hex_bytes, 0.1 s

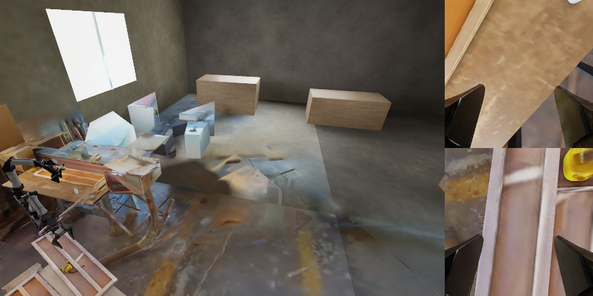R -1214 1492 1113, 71 59 -38, -47 0 -88, 87. L -1691 1406 1809, 49 86 16, 34 -2 -94, 87. Camera 1556, 0 50 87, 100 0 0

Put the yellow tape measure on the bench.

85E86D88B7C68258360008408718847DB82084C000
